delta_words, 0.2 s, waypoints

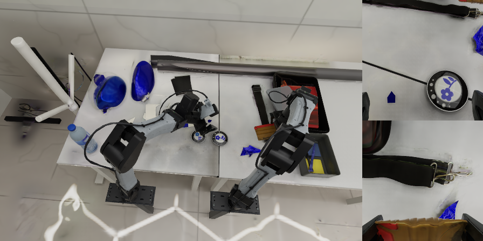R 441 812 416, 3 100 2, 11 1 -99, 72. L 142 796 460, 79 57 23, 27 1 -96, 93. Camera 931, 0 87 50, 100 0 0

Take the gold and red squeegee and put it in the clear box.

R right 41 up 15 near 17 tipaway 1 cw 2 tipright 2 close 11 L left 16 up 5 near 9 cw 1
